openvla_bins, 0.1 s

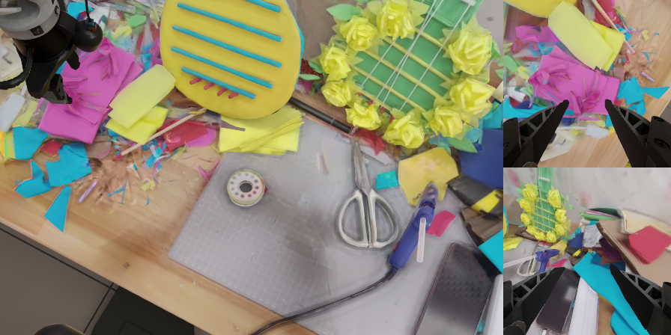R 361 143 638, 16 -52 84, 98 17 -8, 82. L -272 -130 835, 0 36 93, -7 93 -36, 65. Camera 811, 0 -35 -94

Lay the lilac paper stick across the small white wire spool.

128 128 128 128 128 128 255 128 128 129 128 128 128 205
